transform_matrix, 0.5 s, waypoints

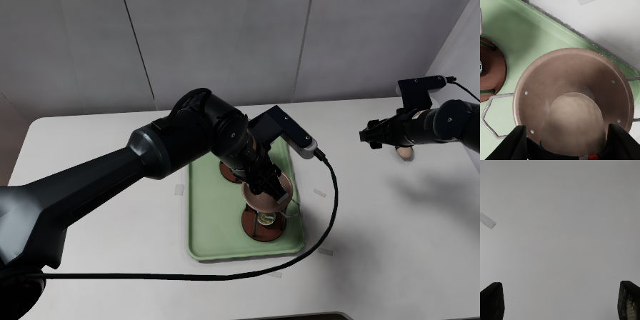R 399 -309 167, 58 6 -81, 10 -99 0, 69. L 294 -37 203, 22 -33 -92, -85 -53 -1, 46. Camera -10 24 699, 56 -4 -83, -8 -100 0
right matrix: 0.807 0.103 0.582 0.399 0.082 -0.995 0.063 -0.309 0.585 -0.003 -0.811 0.167; gripper: 0.069
left matrix: 0.486 -0.846 0.219 0.294 -0.778 -0.533 -0.331 -0.037 0.397 -0.010 -0.918 0.203; gripper: 0.046

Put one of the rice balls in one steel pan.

right matrix: 0.929 -0.097 0.357 0.427 -0.091 -0.995 -0.033 -0.426 0.359 -0.002 -0.933 0.101; gripper: 0.070
left matrix: 0.454 -0.863 0.221 0.300 -0.782 -0.504 -0.366 -0.056 0.427 -0.007 -0.904 0.192; gripper: 0.022
